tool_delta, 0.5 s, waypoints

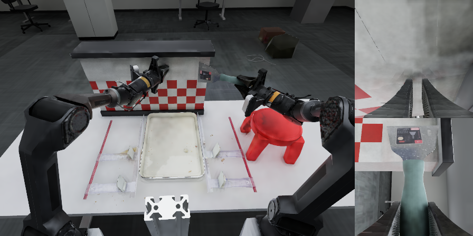R 232 356 561, -56 -1 83, -1 -100 -2, 27. L -53 355 662, 54 1 84, 13 -99 -7, 9. Camera 637, 0 70 72, 100 1 0

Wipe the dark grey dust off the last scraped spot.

R500500500500500500473 L503504474499502498499
